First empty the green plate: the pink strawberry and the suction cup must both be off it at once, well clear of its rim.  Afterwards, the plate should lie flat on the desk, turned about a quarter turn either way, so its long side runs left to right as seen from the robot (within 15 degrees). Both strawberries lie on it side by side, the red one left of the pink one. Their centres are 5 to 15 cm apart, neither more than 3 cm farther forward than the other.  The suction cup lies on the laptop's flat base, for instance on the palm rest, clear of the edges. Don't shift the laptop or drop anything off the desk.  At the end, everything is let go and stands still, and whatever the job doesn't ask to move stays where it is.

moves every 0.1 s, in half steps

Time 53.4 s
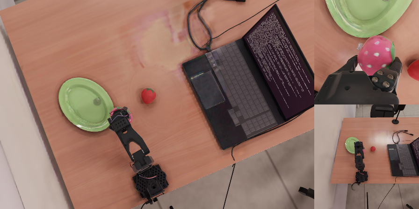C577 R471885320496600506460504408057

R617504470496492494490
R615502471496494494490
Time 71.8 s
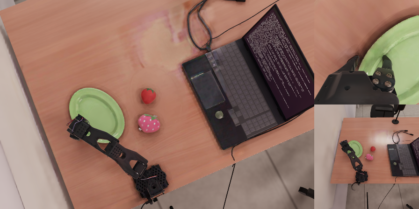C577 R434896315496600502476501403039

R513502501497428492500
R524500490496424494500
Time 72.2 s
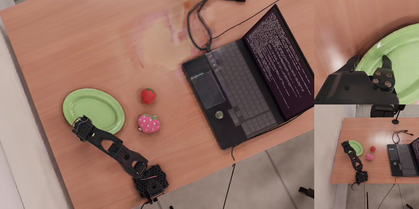C577 R439895313499600500533501406039

R549504482499422497500
R550504491499426497500
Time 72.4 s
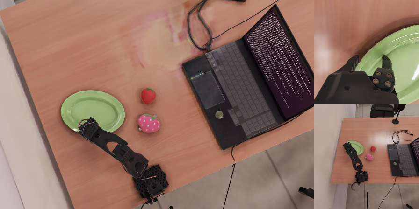C577 R444895312499600501559501420039

R550504495499428497500
R545502502498434499500
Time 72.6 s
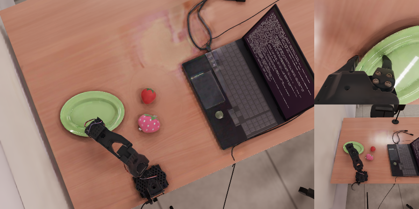C577 R449895312498600501579502439039

R542504505497440497500
R531504504499458497500
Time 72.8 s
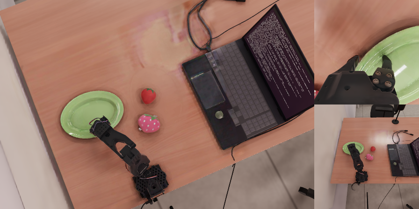C577 R452895313499600501590502456039

R521504502498476499500
R512502498499488497500
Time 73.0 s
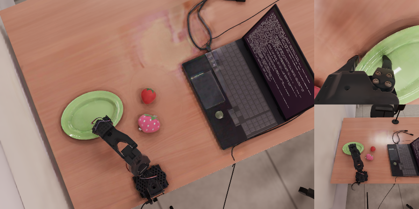C577 R453895313499600501593502462039

R505502498
R505504498
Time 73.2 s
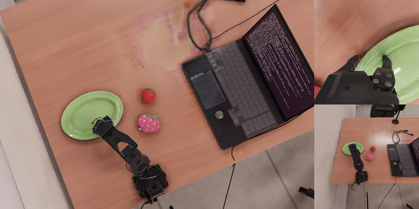C577 R453895313499600501593502462039

R505502498
R503502497
R503502497
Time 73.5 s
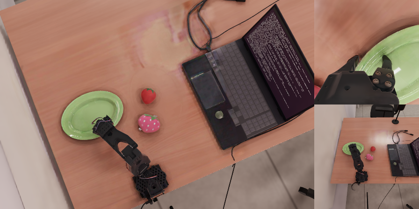C577 R454895313499600501593502463039

R503502499
R503502499
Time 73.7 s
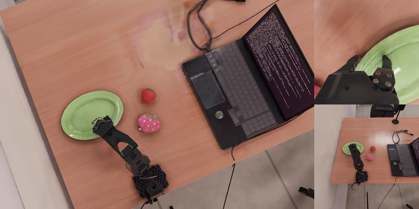C577 R454895313499600501593502463039

hold
R504496495498518499507
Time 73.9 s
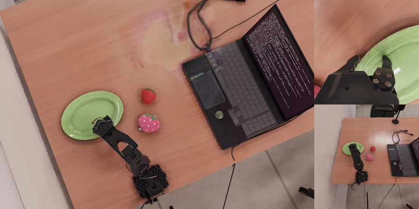C577 R454895313499600501593502463039

R505492493498538499507
R509448508502538501534
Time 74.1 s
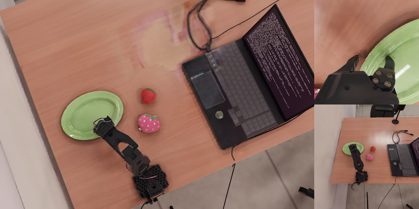C577 R456894312502600498586498449050

R515404522504528502531
R546430556507546505519
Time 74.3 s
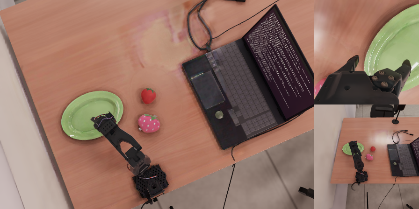C577 R459885315501600498579498439073

R582474574507564505500
R598490576504570502500
